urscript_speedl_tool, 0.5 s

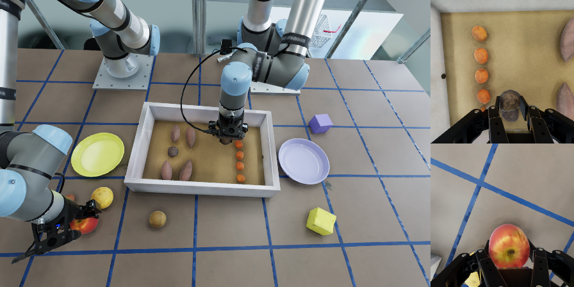R -364 677 105, 0 100 1, -90 0 -44, 66. L 80 640 397, 0 100 0, -100 0 5, 38. Camera 708, 5 86 50, 100 -6 0

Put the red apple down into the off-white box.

speedl(in_tool([0.000, 0.001, -0.102, 0.00, 0.00, 0.00]), a=5) # right
rq_move(116) # right
speedl(in_tool([0.001, -0.001, 0.021, 0.00, -0.01, 0.01]), a=5) # left
rq_move(103) # left
